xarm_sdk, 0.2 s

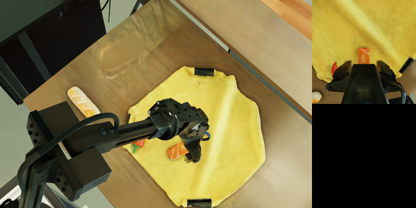R 315 -51 51, 3 0 -100, -29 -96 0, 55. Camera 122 -173 824, 25 27 -93, 73 -68 0
arm.set_servo_cartesian([314.9, -51.0, 50.6, -179.7, -1.4, -16.7])
arm.set_gripper_position(838)

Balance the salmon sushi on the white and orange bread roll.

arm.set_servo_cartesian([310.4, -48.9, 32.6, -180.0, 0.3, -16.3])
arm.set_gripper_position(850)
